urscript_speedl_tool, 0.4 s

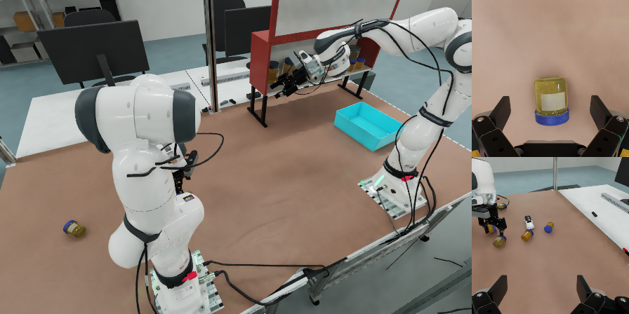R 176 574 1049, -84 53 -11, -11 2 99, 88. L -219 855 704, 19 98 -3, -16 0 -99, 88. Camera 950, 0 69 73, 100 -1 0

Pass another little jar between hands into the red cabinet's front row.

speedl(in_tool([0.056, -0.045, 0.100, 0.10, 0.07, -0.08]), a=5) # right
rq_move(1) # right
speedl(in_tool([0.000, 0.000, 0.000, 0.00, 0.00, 0.00]), a=5) # left
rq_move(0) # left
